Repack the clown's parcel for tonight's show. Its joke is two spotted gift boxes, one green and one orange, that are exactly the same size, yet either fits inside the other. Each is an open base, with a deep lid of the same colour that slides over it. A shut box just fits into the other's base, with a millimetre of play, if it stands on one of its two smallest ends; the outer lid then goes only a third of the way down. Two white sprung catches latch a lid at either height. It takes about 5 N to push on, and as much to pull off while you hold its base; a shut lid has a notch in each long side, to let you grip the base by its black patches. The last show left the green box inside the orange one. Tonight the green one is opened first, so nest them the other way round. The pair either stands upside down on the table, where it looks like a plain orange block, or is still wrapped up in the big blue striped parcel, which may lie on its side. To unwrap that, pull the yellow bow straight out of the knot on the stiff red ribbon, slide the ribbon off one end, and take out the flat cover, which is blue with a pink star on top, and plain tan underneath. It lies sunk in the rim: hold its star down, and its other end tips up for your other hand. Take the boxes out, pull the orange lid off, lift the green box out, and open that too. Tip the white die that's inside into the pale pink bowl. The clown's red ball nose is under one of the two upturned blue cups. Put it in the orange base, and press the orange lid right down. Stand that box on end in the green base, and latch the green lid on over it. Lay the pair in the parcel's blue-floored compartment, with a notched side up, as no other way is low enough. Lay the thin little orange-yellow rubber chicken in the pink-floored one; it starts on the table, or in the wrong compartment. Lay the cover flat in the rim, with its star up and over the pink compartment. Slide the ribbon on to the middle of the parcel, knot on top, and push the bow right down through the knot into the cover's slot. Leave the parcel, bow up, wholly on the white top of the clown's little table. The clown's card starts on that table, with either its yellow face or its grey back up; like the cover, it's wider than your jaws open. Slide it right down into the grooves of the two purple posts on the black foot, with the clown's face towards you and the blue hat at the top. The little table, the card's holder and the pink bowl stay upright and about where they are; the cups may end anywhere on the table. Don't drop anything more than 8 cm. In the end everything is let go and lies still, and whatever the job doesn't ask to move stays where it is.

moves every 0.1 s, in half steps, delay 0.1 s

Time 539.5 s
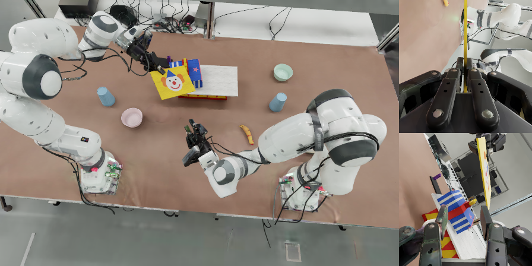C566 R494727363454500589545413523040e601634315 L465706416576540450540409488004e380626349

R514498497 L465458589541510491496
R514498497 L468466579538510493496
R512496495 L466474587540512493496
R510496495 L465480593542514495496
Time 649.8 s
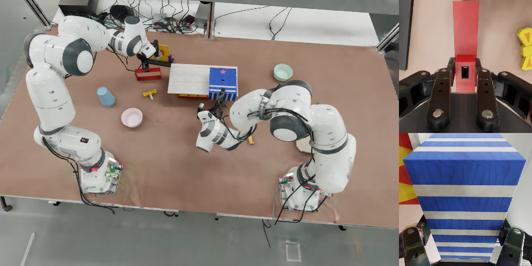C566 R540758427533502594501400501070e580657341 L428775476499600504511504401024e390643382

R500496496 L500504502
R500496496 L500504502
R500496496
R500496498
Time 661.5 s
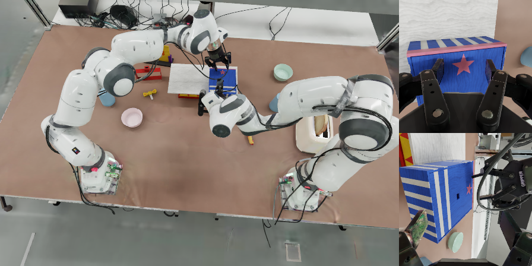C566 R530732415505547588502412547085e617629324 L539747454534594498594466496055e425662381

R498500500500500500466 L500498498500500500460
R498500500500500500481 L500500498500500500461
L500500498500500500475
L500500498500500500486
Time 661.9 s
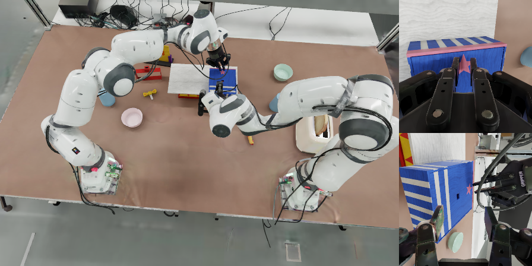C566 R530732415505547588502412547050e617629324 L539746455534594498594466496008e425662381

hold
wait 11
L500506498
L502514498
L502516498
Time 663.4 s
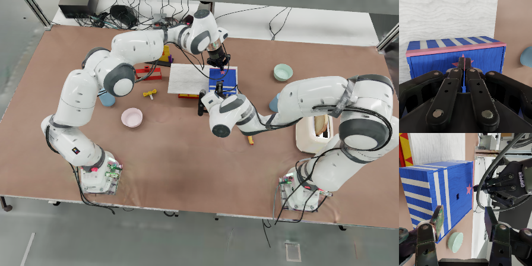C566 R530732415505547588502412547050e617629324 L539747454534594498594466496000e425662381

L502518498
L500516498
L500512498
L498510498
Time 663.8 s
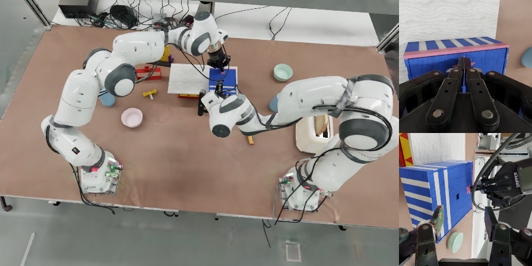C566 R530732415505547588502412547050e617629324 L540749454534594498594466496000e425663381

L498510498
L498512498
L498514498
L498516498
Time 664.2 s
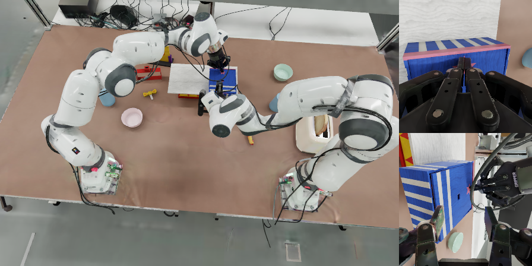C566 R530732415505547588502412547050e617629324 L540750454534594498594466496000e425663381

L498516498
L498514498
L498512498
L498508498
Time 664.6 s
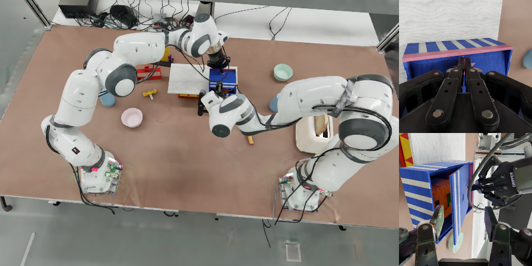C566 R530732415505547588502412547050e617629324 L540751454534594498594466497000e426663382

L498506498
L498504498
L498504498
hold
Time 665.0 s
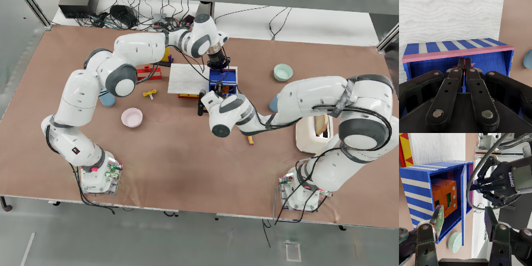C566 R530732415505547588502412547050e617629324 L540752454534594498594466497000e426664382

hold
hold
hold
hold
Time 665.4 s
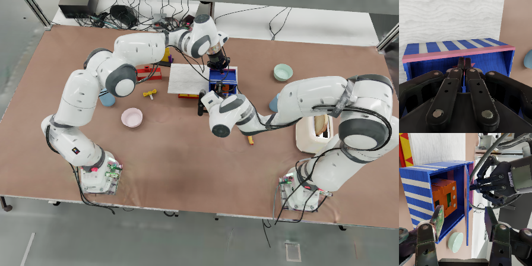C566 R530732415505547588502412547050e617629324 L540752454534594498594466497000e426664382

hold
hold
hold
hold
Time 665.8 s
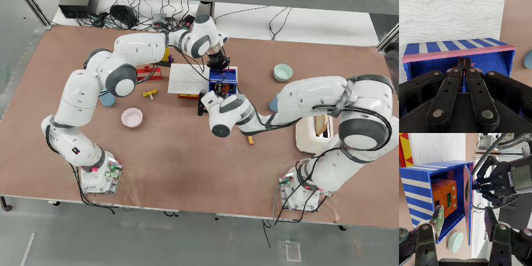C566 R530732415505547588502412547050e617629324 L539752454534594498594466497000e426664382

R503500518494500500500
R507498534486500501500
R505504544486498501500
R506510548488498503500
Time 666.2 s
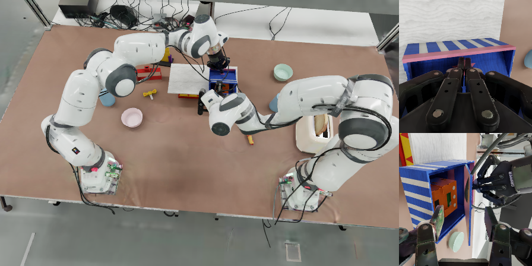C566 R530732416505550587502413550050e617629325 L539752454534594498594466496000e426664382

R505518544492498503500
R501524538
R497526534
R494522533
